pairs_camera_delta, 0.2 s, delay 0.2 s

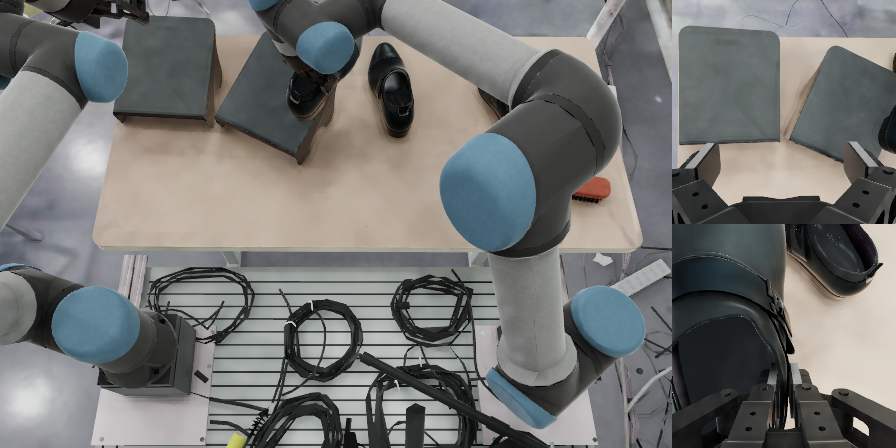R -26 -281 1075, 28 30 91, 82 42 -39, 6. L -359 -339 883, 21 -6 98, 98 2 -21, 85. Camera 1064, 0 -41 -91

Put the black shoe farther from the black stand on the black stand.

R: position x=-61 y=+23 z=+12 rotation rx=+1.0 ry=+1.1 rz=+2.3 grip=-6
